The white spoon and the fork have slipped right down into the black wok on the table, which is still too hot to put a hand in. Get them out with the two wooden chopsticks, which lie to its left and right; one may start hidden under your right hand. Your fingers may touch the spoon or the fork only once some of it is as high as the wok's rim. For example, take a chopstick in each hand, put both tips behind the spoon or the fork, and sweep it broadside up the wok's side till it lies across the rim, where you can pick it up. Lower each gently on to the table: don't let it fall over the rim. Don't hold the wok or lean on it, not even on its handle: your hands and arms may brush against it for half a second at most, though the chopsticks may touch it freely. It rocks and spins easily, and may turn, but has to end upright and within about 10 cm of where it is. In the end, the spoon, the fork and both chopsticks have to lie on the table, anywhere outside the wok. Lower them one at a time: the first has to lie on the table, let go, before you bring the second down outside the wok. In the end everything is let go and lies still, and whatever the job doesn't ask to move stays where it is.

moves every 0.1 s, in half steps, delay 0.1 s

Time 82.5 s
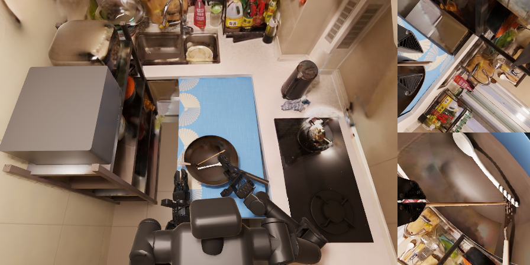C565 R521796354458539582427432495005e610762240 L468795334493507600577437510033e434767203

L499506545501496497500e485528549
L495504546e478530557
L502500547
L500500538
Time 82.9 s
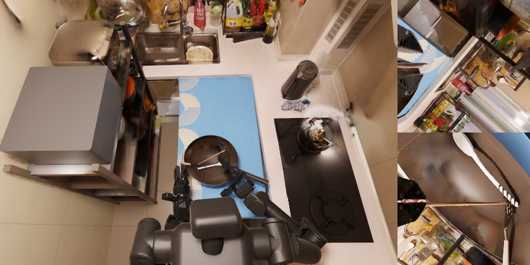C565 R521796354458539582427432495005e610762240 L468796342492507599576436511033e433771210

L498500528
L498500514500500500467e482506524
L498500505500500500467e477504522
L504498503500502500475
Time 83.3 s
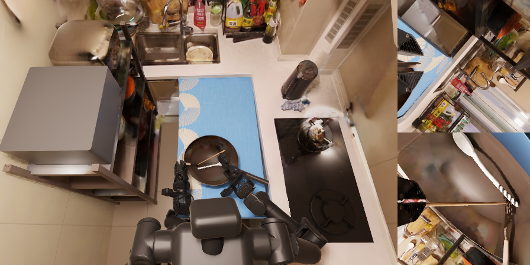C565 R521796354458539582427432495005e610762240 L467797346492507599576436511008e431773214

L503500501500500500493
R510490502 L502496499500500500493
R519478502 L502494499500500500493e486500509
R530466503 L493482499e475496507
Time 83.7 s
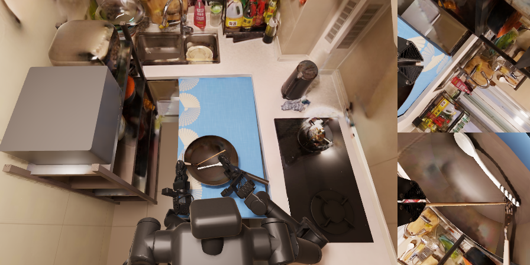C565 R523794354458539582427431495005e612760240 L468795346492506599576436510008e429773216

R537458504 L486470498
R532468507 L483466497
R526482508 L481468498
R519494507 L482482500
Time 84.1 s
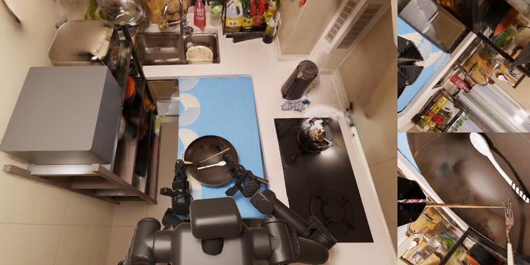C565 R527788354457539582428431495006e616756241 L467790345493507600576436510009e425772216

R514498507 L487494501
R509502505 L489504501
R509500505 L491504500
R509502505 L492504502
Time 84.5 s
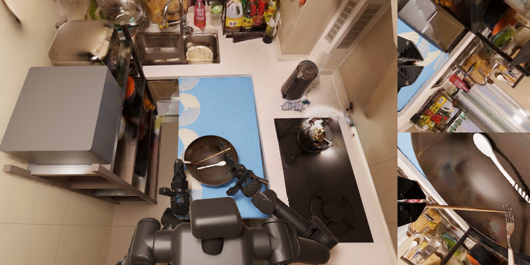C565 R528787355457539582428431495006e617755241 L466788345493506600576436510009e424771216

R509502505 L492504502
R509502505 L492502502
R509502505 L492502502
R508502503 L494502501
R506502504 L494502501
R496504495 L497500499500500500493
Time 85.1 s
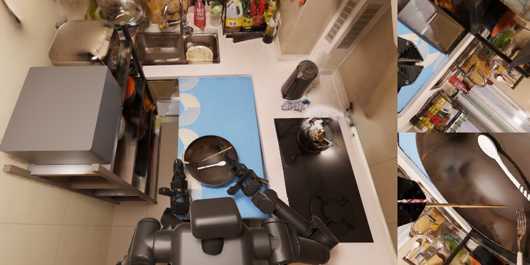C565 R529787356459538583427432495005e617755241 L465788345492507599576436511008e423771216

R496504495 L497500499500500500493
R496504495 L498500501500500500493
R496504495
R496504495
R496504495
R496502495
R496502497
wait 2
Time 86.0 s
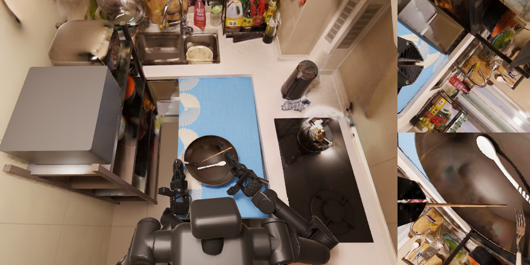C565 R529787355459539582427432495005e618754240 L465788345492507599576436511008e423770215

R510498498 L500500487497498488493
R523498498 L499502474491498476493
R545494501503498496496 L500504453486496460493
R554492501 L501504440481496451493
R563494501502498495496 L504506429479496446493
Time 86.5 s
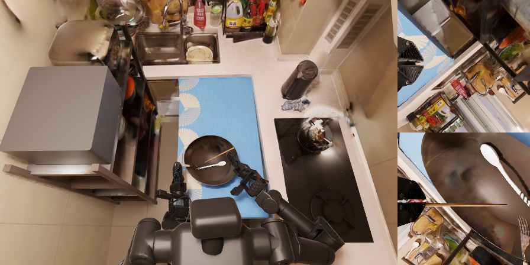C565 R535787355458538582427432494005e621749240 L464789339492516598561423518008e422768211

R564494501502498495496 L503506428480496443493
R567494502502498495496 L507516421478492444493
R566498500502498495496 L508522414476490445493e492444440
R564498499502498495496 L512538408473492453493
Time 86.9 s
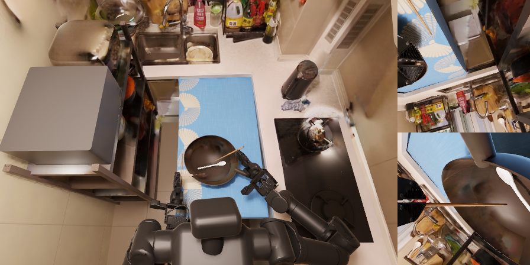C565 R548785355457538582425434491005e629735239 L465792323498535594519408534008e419758199

R561500498501498493496 L510548405469492462493
R546500498 L512572404459498479493
R532502498 L511586406455502494493
R517500499 L508596410452506505493
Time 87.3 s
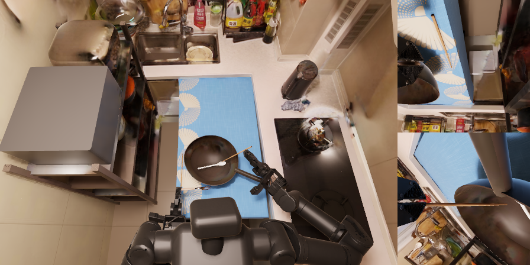C565 R557785355457539582424436490005e633725239 L467805305503558581504419558008e417750192

R509500500 L509602412451508508493
L508586432462508509493e519500489
L504574447470506507493e523504492
L499554470482502504493
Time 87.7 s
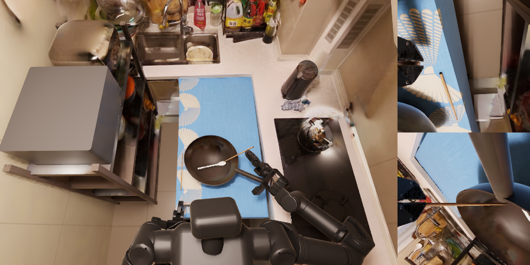C565 R559785355457539582424436490005e633724239 L468823290503579561511439578008e418749190

L499540487492500502493
L501526497
L502518499
L500510500
